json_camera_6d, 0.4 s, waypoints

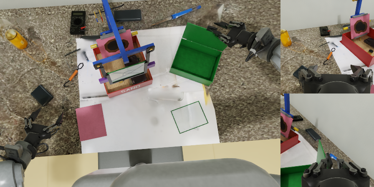R 286 -257 894, -54 -48 69, 60 -80 -9, 28. L -339 69 879, 16 -64 75, 98 18 -5, 89. Camera 1044, 0 -24 -97
{"right": {"position": [0.286, -0.257, 0.894], "rotation": [-0.598, -0.365, -0.714, 0.595, -0.799, -0.090], "gripper": 0.028}, "left": {"position": [-0.339, 0.069, 0.879], "rotation": [0.100, -0.749, -0.655, 0.982, 0.178, -0.054], "gripper": 0.089}}

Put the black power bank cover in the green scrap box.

{"right": {"position": [0.305, -0.301, 0.910], "rotation": [-0.536, -0.551, -0.640, 0.676, -0.734, 0.066], "gripper": 0.028}, "left": {"position": [-0.339, 0.069, 0.879], "rotation": [0.100, -0.749, -0.655, 0.982, 0.178, -0.054], "gripper": 0.089}}
